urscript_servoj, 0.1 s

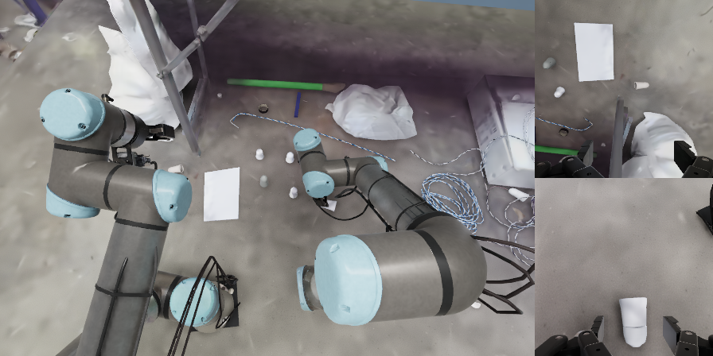R joints 89 -95 135 -118 -109 -61, 311 -201 67, -20 -31 -93, -88 47 3, 67. L joints 72 -127 111 -103 -81 -14, 374 304 428, 50 1 -87, 1 100 1, 88. Camera -86 40 1007, 47 -3 -88, -11 -99 -2
servoj([1.5488, -1.6645, 2.3579, -2.0662, -1.9007, -1.0698]) # right
rq_move(61) # right
servoj([1.2625, -2.2124, 1.9335, -1.7966, -1.4159, -0.2530]) # left
rq_move(0) # left

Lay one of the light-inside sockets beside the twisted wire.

servoj([1.5248, -1.6766, 2.4177, -2.1561, -1.8941, -1.1343]) # right
rq_move(62) # right
